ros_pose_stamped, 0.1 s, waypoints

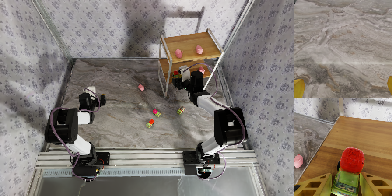R 435 -187 182, 82 43 -39, 46 -89 -1, 32. L 378 329 70, 87 5 -48, 5 -100 -1, 93. Camera -167 0 959, 51 -1 -86, -1 -100 0
right_pose: {position: {x: 0.4353, y: -0.1873, z: 0.1818}, orientation: {x: -0.810, y: -0.193, z: -0.537, w: 0.136}}
right_gripper: {position: 0.0318}
left_pose: {position: {x: 0.3783, y: 0.3285, z: 0.0698}, orientation: {x: -0.861, y: -0.019, z: -0.508, w: 0.018}}
left_gripper: {position: 0.0930}

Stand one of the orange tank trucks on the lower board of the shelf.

right_pose: {position: {x: 0.4464, y: -0.1811, z: 0.1885}, orientation: {x: -0.803, y: -0.186, z: -0.551, w: 0.131}}
right_gripper: {position: 0.0225}
left_pose: {position: {x: 0.3784, y: 0.3285, z: 0.0700}, orientation: {x: -0.861, y: -0.019, z: -0.508, w: 0.018}}
